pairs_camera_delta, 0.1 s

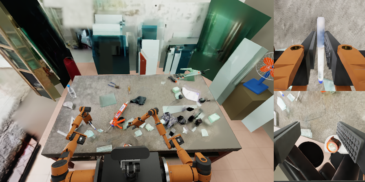R -69 370 1277, -58 57 59, 82 35 46, 56. L -548 384 1503, 0 64 77, 67 -57 47, 12. Camera 1408, 0 -67 -74

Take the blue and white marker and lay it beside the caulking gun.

R: position x=+0 y=+0 z=+0 grip=+2 | L: position x=+1 y=+8 z=+9 rotation rx=+0.2 ry=+0.1 rz=+0.6 grip=-4
